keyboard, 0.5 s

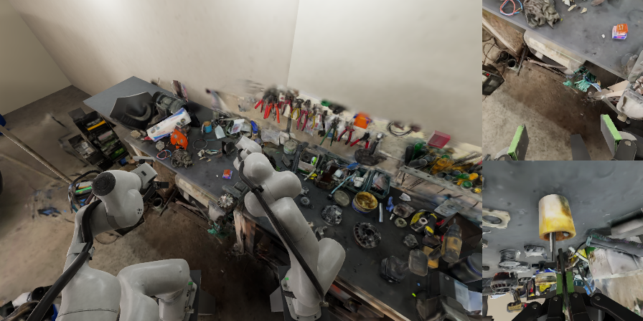R 216 1030 756, 73 67 -13, 17 0 99, 6. L -406 753 465, -2 86 50, 100 1 3, 88. Camera 1152, -2 78 63, 100 2 0

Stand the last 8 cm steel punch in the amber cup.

R> d12 f6 w2 k1 e3 l6 x6
